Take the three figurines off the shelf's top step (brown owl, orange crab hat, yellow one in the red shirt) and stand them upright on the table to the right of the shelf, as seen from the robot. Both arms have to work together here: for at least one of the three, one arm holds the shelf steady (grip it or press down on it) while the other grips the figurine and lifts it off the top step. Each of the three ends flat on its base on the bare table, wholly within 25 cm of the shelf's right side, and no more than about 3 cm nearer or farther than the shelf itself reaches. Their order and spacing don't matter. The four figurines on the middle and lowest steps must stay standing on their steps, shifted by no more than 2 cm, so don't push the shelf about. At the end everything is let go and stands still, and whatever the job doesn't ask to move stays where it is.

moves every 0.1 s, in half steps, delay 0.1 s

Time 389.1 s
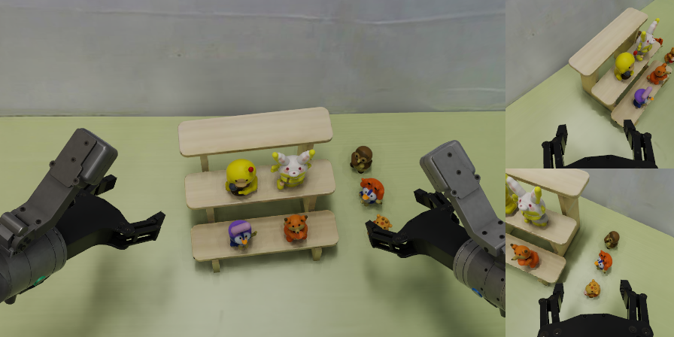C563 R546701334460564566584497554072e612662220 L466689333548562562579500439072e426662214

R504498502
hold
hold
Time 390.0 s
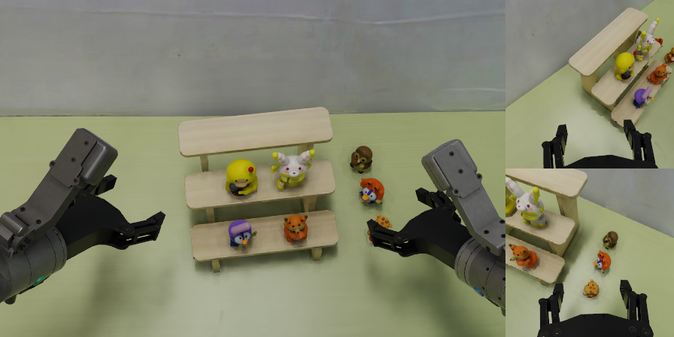C563 R547701334460564566584497554072e612662220 L466689333548562562579500439072e426662214

hold
hold
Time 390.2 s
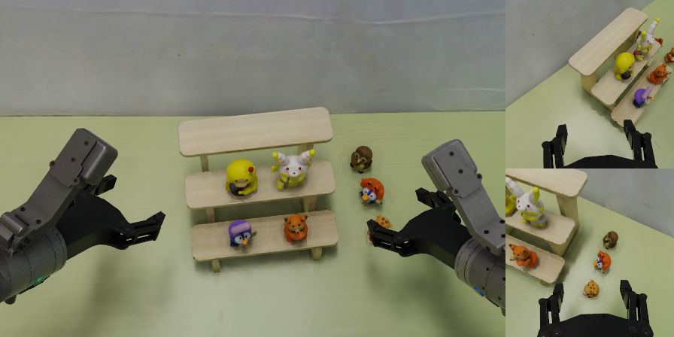C563 R547701334460564566584497554072e612662220 L466689333548562562579500439072e426662214

hold
hold
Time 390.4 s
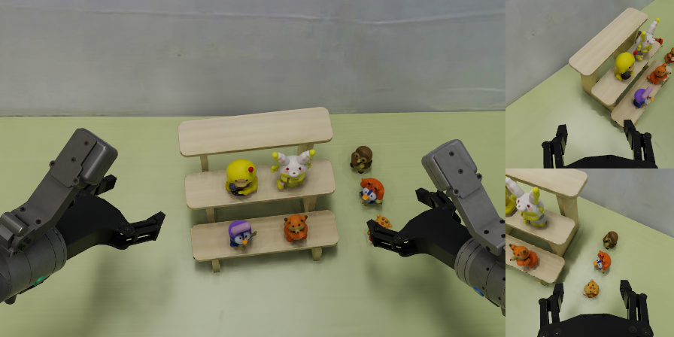C563 R547701334460564566584497554072e612662220 L466689333548562562579500439072e426662214

done
